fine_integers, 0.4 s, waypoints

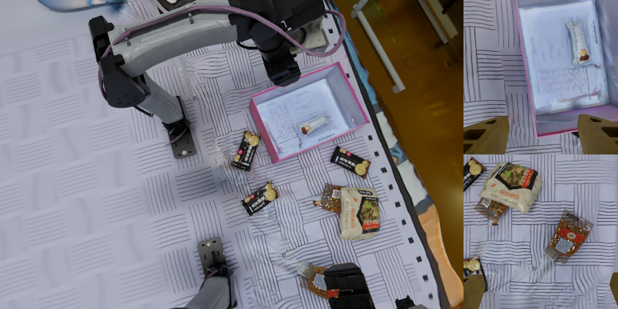R 271 -271 302, 46 0 -89, 1 -100 0, 94. L 311 228 237, 41 -8 -91, -3 -100 7, 50. Camera 105 -24 804, 4 15 -99, 96 -28 0
27091,-27114,30151,-30488,-156,-7518,9440,31098,22771,23735,29984,-200,6452,5043

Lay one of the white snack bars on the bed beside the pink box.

27091,-27114,30151,-30488,-156,-7518,9440,39973,13220,10945,29081,2232,5661,4996
